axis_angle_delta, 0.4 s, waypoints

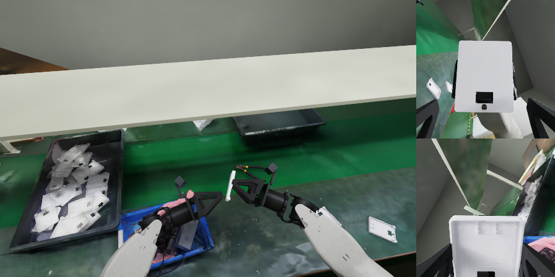R 508 -22 265, 37 92 17, 42 0 -91, 67. L 475 30 247, 37 -91 18, -42 1 91, 89. Base. Camera 156 60 808, 71 0 -70, -1 -100 0

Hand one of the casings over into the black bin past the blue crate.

right position: 0.0 0.0 0.0; gripper: 2.6
left position: 0.9 -2.9 0.4; rotation: 0.29 -0.48 -0.83 0.3
base: 0.0 0.0 0.0
